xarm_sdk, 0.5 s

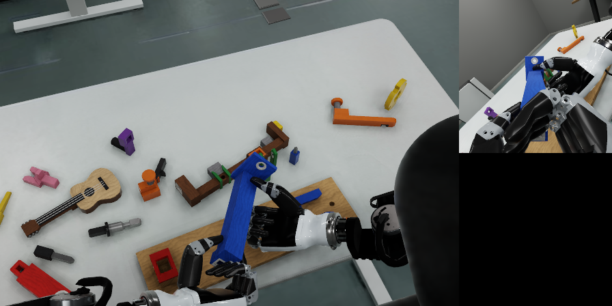R 406 32 130, 87 38 31, 7 54 -84, 46, tips -47 117 180, -50 183 196, -52 124 145, -72 130 134, -91 136 124. L 293 90 165, 86 -46 -24, -51 -68 -53, 31, tips 51 110 186, 55 177 196, 55 125 144, 76 130 135, 96 133 126. Camera -14 172 858, 56 -15 -82, -26 -97 0
right.set_servo_cartesian([405.8, 31.5, 130.4, -69.6, 26.5, -57.1])
right.set_gripper_position(427)
right.move_thumb(-46.5, 117.5, 180.3)
right.move_index(-49.7, 183.0, 196.3)
right.move_middle(-52.4, 124.5, 144.9)
right.move_ring(-71.6, 130.1, 133.8)
right.move_little(-90.9, 136.1, 123.7)
left.set_servo_cartesian([292.6, 89.7, 165.3, -114.3, -54.2, -97.9])
left.set_gripper_position(282)
left.move_thumb(51.2, 109.9, 185.6)
left.move_index(54.9, 177.4, 196.4)
left.move_middle(55.0, 125.0, 144.0)
left.move_ring(75.9, 129.7, 135.3)
left.move_little(96.2, 133.3, 126.4)

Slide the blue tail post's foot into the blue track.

right.set_servo_cartesian([407.7, 32.5, 131.1, -69.5, 26.5, -57.1])
right.set_gripper_position(63)
right.move_thumb(-46.1, 122.7, 178.7)
right.move_index(-51.5, 172.7, 196.5)
left.set_servo_cartesian([292.6, 89.7, 165.6, -114.3, -54.2, -97.9])
left.set_gripper_position(0)
left.move_thumb(51.1, 109.8, 185.6)
left.move_index(54.9, 177.0, 196.4)
